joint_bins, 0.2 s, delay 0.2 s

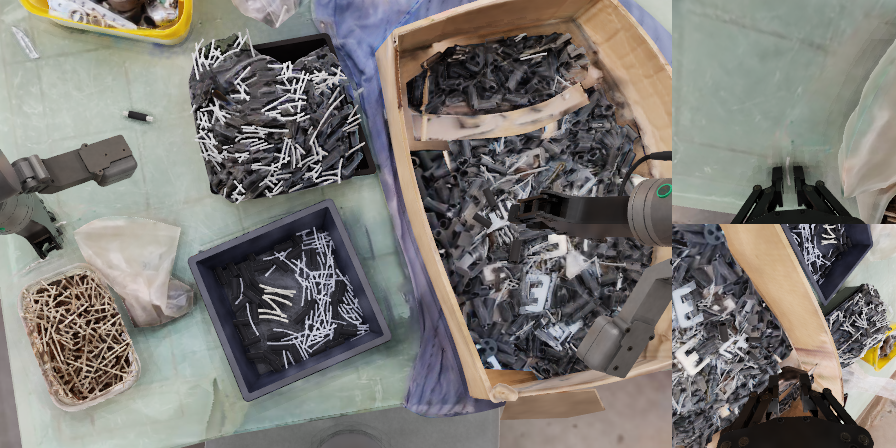R joints 64 75 -92 -117 -33 -30 29, 311 -151 179, 10 57 -82, 14 81 58, 19. L joints -53 68 94 -95 -33 48 -29, 308 366 10, 0 0 -100, -86 -52 0, 11. Camera 163 29 1059, 15 1 -99, 4 -100 0

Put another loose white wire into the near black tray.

128 128 128 128 128 128 128 72 128 128 128 128 128 128 128 0
